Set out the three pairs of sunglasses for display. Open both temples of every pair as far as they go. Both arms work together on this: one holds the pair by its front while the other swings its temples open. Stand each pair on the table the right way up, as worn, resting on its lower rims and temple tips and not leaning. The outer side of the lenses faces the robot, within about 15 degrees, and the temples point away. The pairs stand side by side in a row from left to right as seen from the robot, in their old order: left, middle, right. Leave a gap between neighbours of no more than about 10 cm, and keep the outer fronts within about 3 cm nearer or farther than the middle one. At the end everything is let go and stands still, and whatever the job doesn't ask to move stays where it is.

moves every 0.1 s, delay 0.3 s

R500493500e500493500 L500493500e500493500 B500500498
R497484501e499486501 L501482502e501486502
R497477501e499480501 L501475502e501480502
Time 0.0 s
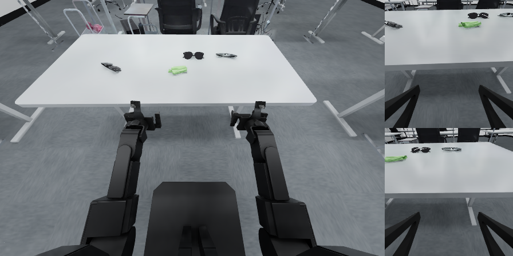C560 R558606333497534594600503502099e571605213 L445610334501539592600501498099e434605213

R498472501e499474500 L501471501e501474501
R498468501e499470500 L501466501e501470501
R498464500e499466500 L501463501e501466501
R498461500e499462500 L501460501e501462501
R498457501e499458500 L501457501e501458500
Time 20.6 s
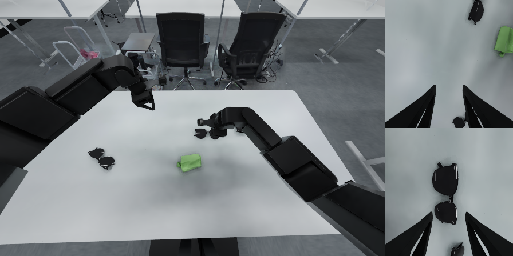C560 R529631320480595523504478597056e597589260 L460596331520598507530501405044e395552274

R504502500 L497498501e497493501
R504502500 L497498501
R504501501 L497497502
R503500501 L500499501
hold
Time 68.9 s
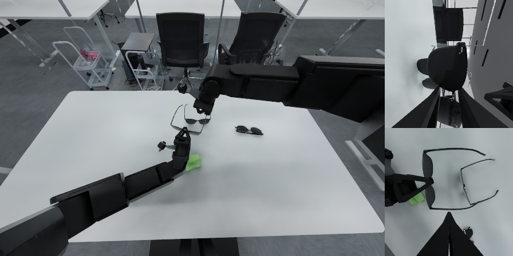C560 R511597322481598507532499595000e597534301 L496618315511506599501400506029e418594244

R514506501498499499540 L488500508498497500500
R527512502497498498540 L475500515496495500500
R539518506497500497540 L466497520497493501500
R529515506497501497529 L473493517500495501500e490496494
R529517503497501496516 L476491519501495500500e494498493
R531519502497498497507 L472494519499493500500
R540523503496499496500 L469499517496494500500
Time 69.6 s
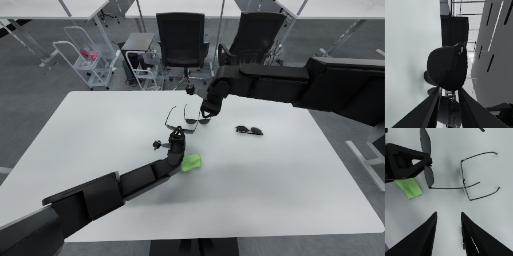C560 R519599322481598504529502596045e602534298 L487621319505513599501401513029e415593244

R533519505497502495500e511495494 L477498512498496501500
R529517505497500496500 L474495515499495502500e496501488
R531516503497497497500 L473496518498494500500e500504486
R541518508497500496500 L465495520498491499500
R534515507498502495500 L480501509497495500500
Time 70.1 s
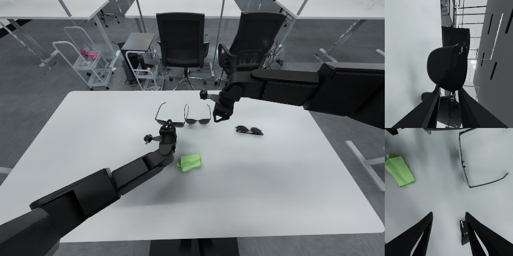C560 R532607322483599497524507597055e609533294 L474620328496518598503402518029e411591243

R531515506498501495500 L480506511498496501500e505505489
R532516504498498496500 L474511515498495500500e509508486
R542520506497499495500 L467517515497491500500
R534516505497501496500 L480517507496495501500
R533517505497501496500e506506494 L490524503498498501500e516511489
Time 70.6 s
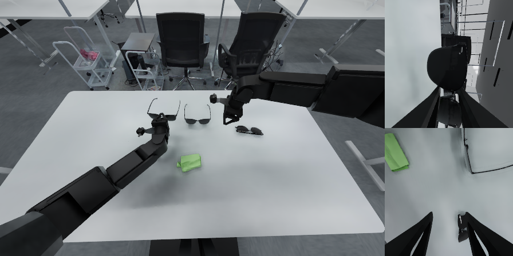C560 R546613324486599493521510597055e613533291 L461618337486519597498402519029e412592240

R534518503497498496500e505507494 L496531503e524516486
R540521505497501496500 L496546497497497499500
R531512507499501497500 L497540493495499501500
R531512507498500497500 L496521495497499503500
R533516504497499497500 L500506497e510506491
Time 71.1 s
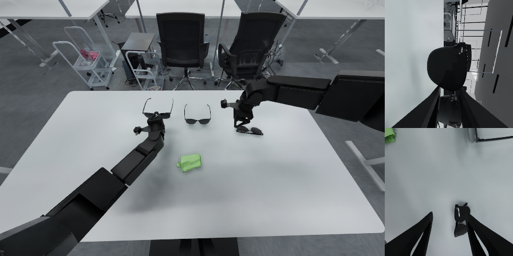C560 R559620324490599487518515597055e616534289 L457627341482520596497402520029e417596236

R540520506497501495500 L502502498e511507489
R533517501497500495500 L500504496
R529514501498500496500 L500503497500500500534
R524511501498499497500 L499501498500500500534
R525512501497500496500 L499503498499500501523
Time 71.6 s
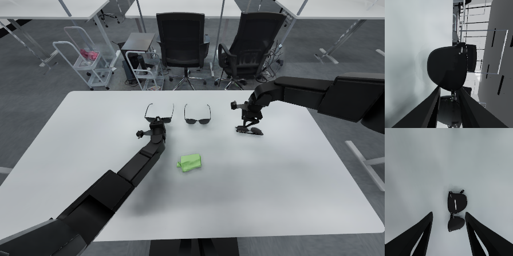C560 R573625326492598484517517597055e617535288 L456634340481522596499403523029e422599234

R521511500498500496500 L499503498499500500505e507503493
R516510501498500497500 L500502498e508504492
R512508499 L500502498
R512507500499500497500 L502499500
R508507499499499497500 L501498501
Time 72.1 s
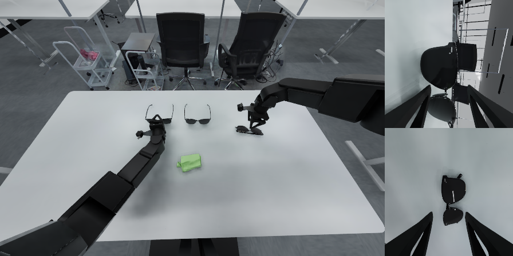C560 R583629327494598481516520597055e617535287 L455635340481523595498403523061e423599233

R508507499498498498500 L500498501
R509507499498499498500 L501498501
R506506500 L500498501
R502505499
R500504498 Le505502497
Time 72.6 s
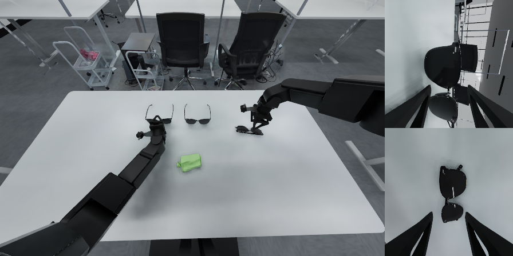C560 R587631327495598480517520596055e616536287 L456635339481523595498403523061e424600232

R500504499 Le505502497
R500503499
R500503499 L500501498
R499502499
hold
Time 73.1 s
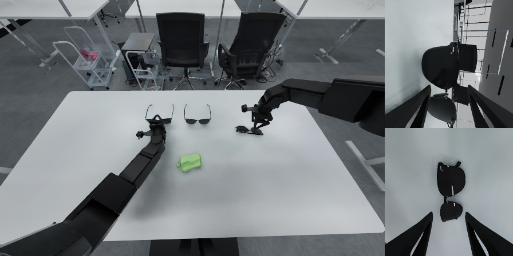C560 R588631327496598480517521596055e616536288 L456635340481523596498403523061e425601231

hold
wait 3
R496508498 L500499496
R493517496 L501498492
R492521494 L503495483
R495518494 L505490479
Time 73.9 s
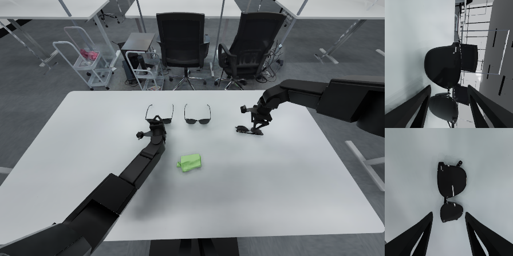C560 R588632327497598479517521596055e615537288 L456635339481523595498403524061e425601230

R499513498 L503477479
R500510499 L499469482
R499509499 L499464488504501500500e491496483
R499505500 L499468492503501500500e495497486
R500501501 L498475493
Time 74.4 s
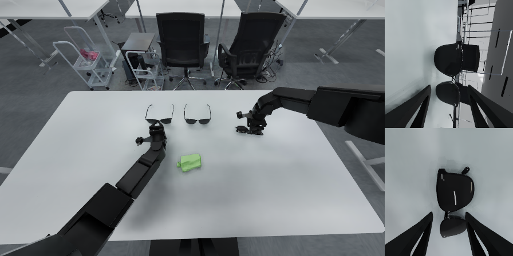C560 R586641325497598479516521596055e612542289 L457633330481526595499404526061e423601223

R501499501 L500477495
R500498501 L497480497
R500498501 L496484497
L497488497
L498489496
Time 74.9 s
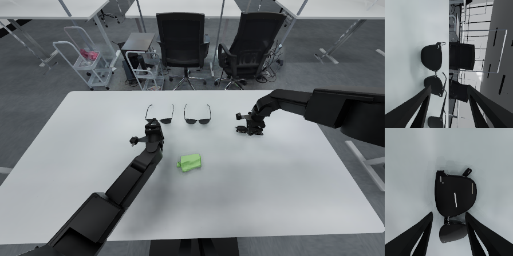C560 R586643324497598479516522596055e611543289 L457623326482524595499403525061e420599218

L498489497
L498488497
L498490498e501500495
L498493499e502500496
L499496500
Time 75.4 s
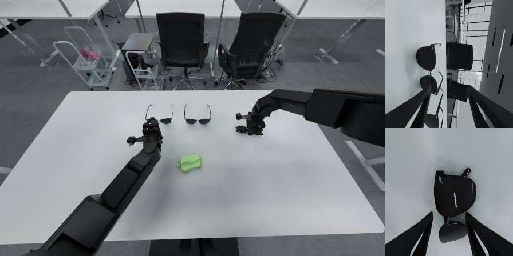C560 R586643325497598479516521596055e611543289 L456619324482524595500403524061e419598216

L502496501
L502496501
L502496501
L502497501
L501498500
L501498500
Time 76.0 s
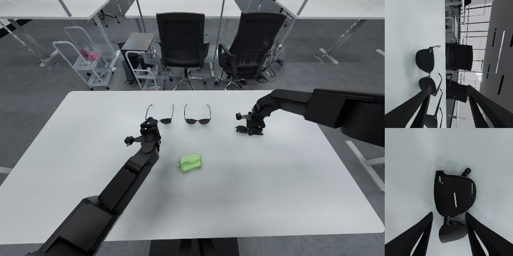C560 R586643325497598479516521596055e611543289 L455617324481524595499403524061e418598215

hold
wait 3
R502501500500499500495
R503502501500499500495
R504501501500500499491
R504500501500501499491
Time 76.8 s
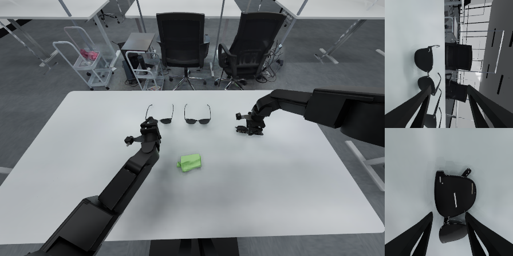C560 R585643325497598479516521596055e611543289 L455617324481524595499403524061e418598215

R502503500500500500491
R502506499500500500491
R502505499499501499491
R500504498499500499491
R499502500500500499491
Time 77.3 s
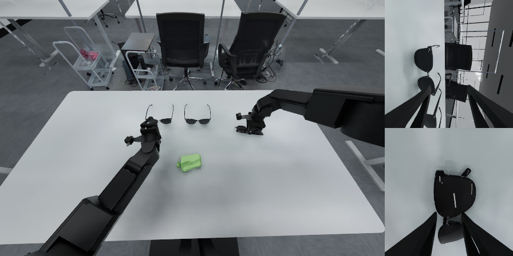C560 R586643325496598480515521597040e611543289 L455617324481524595499403524061e418598215

R499502499500500500491
R499502499499500500491
R500502499499500500495
R499502499500500500495
R498502499500500500495
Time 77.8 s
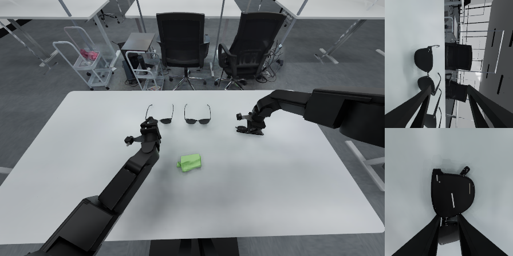C560 R587644325497598480516521597028e611543289 L455617324481524595499403524061e418598215

R499502498500500500505
R499502498
R499502498
R499502499
R500502498
R499502498
R499502498
R500502498
R499502498
R499502498
R499502498
R499501498
R496487498499503502500 L504498499500505504495
R493472497499506504500 L508496498499510508495
R495469499500504505500 L508496498499510508491
R497471503502509508500 L506492499500511510491
R489476504502514511500 L510493498499514511492
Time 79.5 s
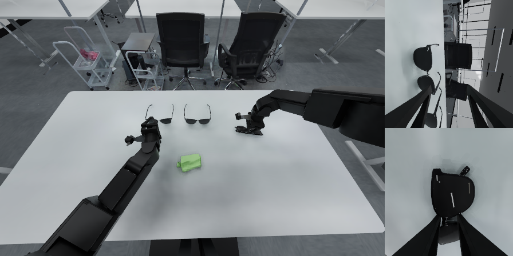C560 R583642323494597476519524595028e612543288 L457617323486524596504403525056e417597215

R486480499500514512500 L511490499499516512500
R486483498500515512500 L510486502500516513500
R487486497500515512500 L511485503501516513500
R487486493499515513500 L511486501501516513500
R487485495499515512500 L511488500500516512500
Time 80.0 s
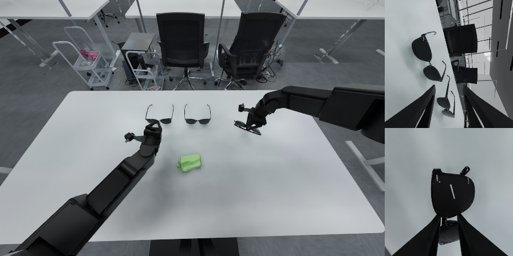C560 R577631324473595481536528589028e620539283 L462616321504527596528407525046e408592219

R487484496500515512500 L511488500500516512500e483484517
R486484497500515513500e516504479 L510487501500516513500e485484518
R486484495499514513500e515505479 L511488500500515512500
R485485496500515513500 L510487500501516513500
R486485496500515512500 L510488500500516512500
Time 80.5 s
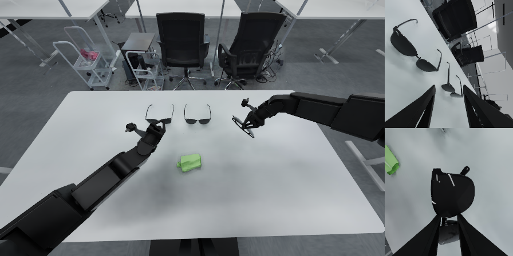C560 R569626322449586491552539576028e626540276 L469613319525533591553417516046e399585227

R486484495500514512500 L509489500500515513500
R486486495500514512500 L510488501500515513500
R485486495499514513500 L511489500500516512500
R486487495499514512500 L509488500501516512500
R487489496500515512500 L508491499500515513500
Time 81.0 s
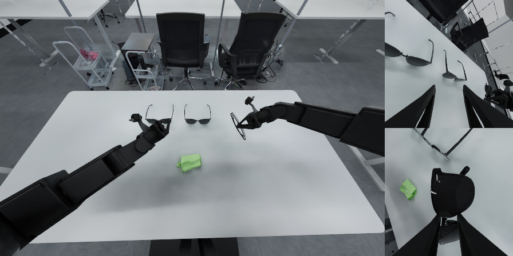C560 R561622321433574505560551562028e631543268 L475610318539541582570429502046e394578236

R486488496500515512500 L509490499500515513500
R486490495499514512500 L510489500500515512500
R485489495499514513500 L508489500500515513500
R487490496499515512500e503513484 L507490500500515513500
R486491495500514512500e502515484 L508490500500515512500e500483523
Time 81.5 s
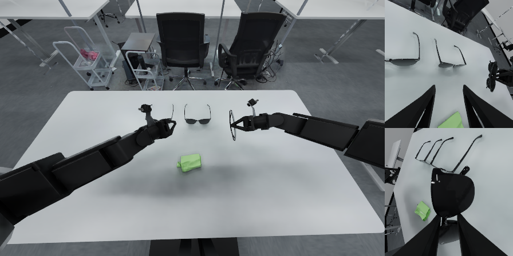C560 R551618320422557526562567542028e633548262 L483607315552554566582446479046e391569250

R484491496500515513500 L507491500500515513500e502484523
R483492497499514513500 L509492499499514512500
R481491497500513513500 L511489500500515512500
R478493496500514513500 L512489501500515512500
R479494496499514514500 L513489500500515511500
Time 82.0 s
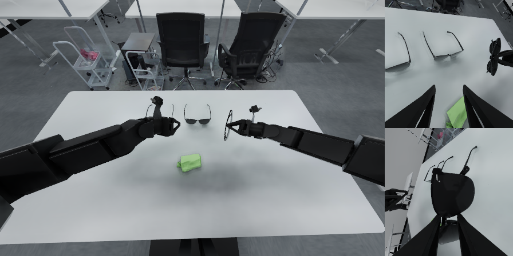C560 R547617319422543546558578525028e634554256 L486605314554567551584462461046e392563260

R479495496499514514500 L512490500500515511500
R480496498500514513500 L511492501500515512500
R480496497499514513500 L511492502500515512500
R481496497499514514500 L511492503500515512500
R481496497500514514500e481531483 L508493506500514513500
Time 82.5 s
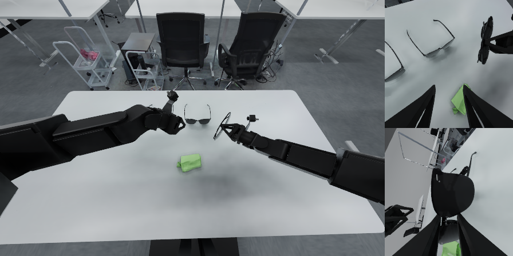C560 R539617318430527566545589510027e629564252 L492601311551579534576477439046e396555273

R482497498499515513500e478533482 L507494506500513513500
R483498499499516513500 L508493506501513513500e519486522
R484497500500515513500 L509494505500514513500e520486522
R484497500500515513500 L510494505499513512500
R486501500499515512500 L510494507500513513500
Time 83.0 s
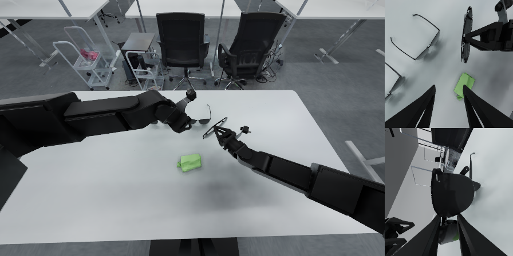C560 R529618315448514584523597498027e619580245 L499598308539590517556491418046e405546286

R486502499499515512500 L511496506499513512500
R492501501500510507500e478518486 L514503506499510510500
R497500502501503503500e490508491 L513508509500506507500e526484519
R506499505 L510510509500504506500e522484515
R506499505 L505508511500501504500
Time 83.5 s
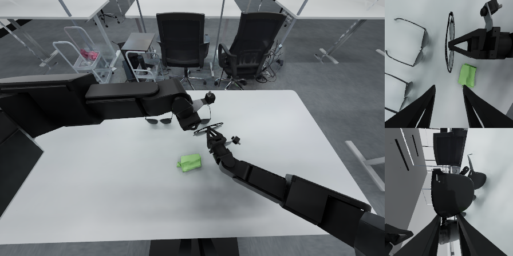C560 R521618314467506594502600494027e607591240 L506596307525597508534499406046e416541296

R506497505 L504506511
R505497504 L501507508
R503497504 L502508505e508493505
R502498502 L503508505e509492506
R502499501 L501506506
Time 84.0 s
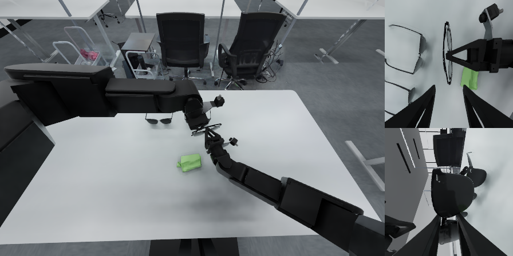C560 R521618314468506594501600494027e605593238 L510600309521597507530501405046e423538301

L502503510
L500501509
L499500507
L497500506
L497500506
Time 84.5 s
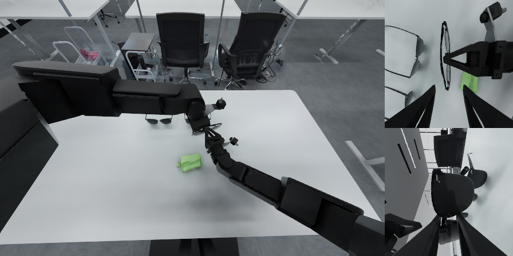C560 R521618314468505595501600495027e605593238 L513603309521598506530500404046e426538302

L497499506
L497499506
L498499505
L499499503
hold
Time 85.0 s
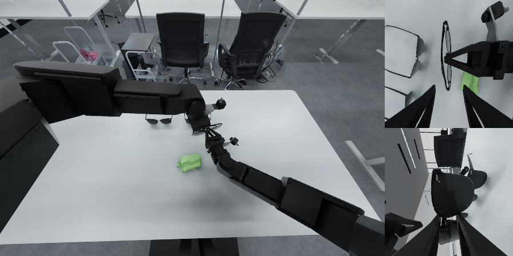C560 R522618314468505595501600495027e605593238 L513603309521598506530500405046e427538302

hold
hold
L502506501500500501460
L505511500500500501460
L506512499500500500469
L506512498499500500489
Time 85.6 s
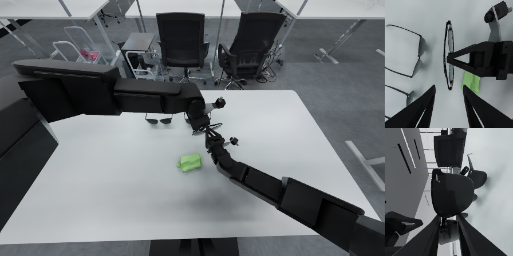C560 R522618314468505595501600495027e605593238 L512604310520598507531500405039e427537303

L503512499
L504513497
L504513494
L504513494
L503512495
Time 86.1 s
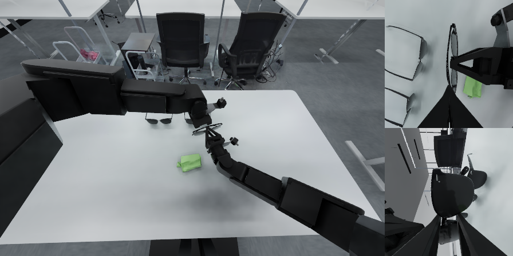C560 R522618314468505595501600495027e605593238 L514606312520598507532501405000e429538303

L502512495
L501510495
L502507494
L502506494
L502505495
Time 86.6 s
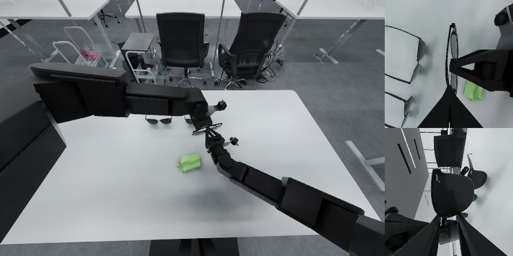C560 R522618314468505595501600495027e605593238 L515610312519598507532501405000e431540303

L501505495
L501505495
L501504495
L501502498
hold
hold
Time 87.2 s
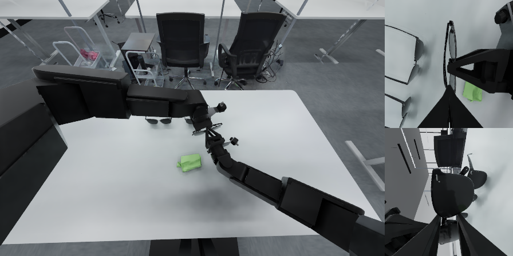C560 R522618314468505595501600495027e605593238 L515611311519598507531500405000e431541303

L500502498
L501504497
L500507497
L500509498
L499511500
L500512500
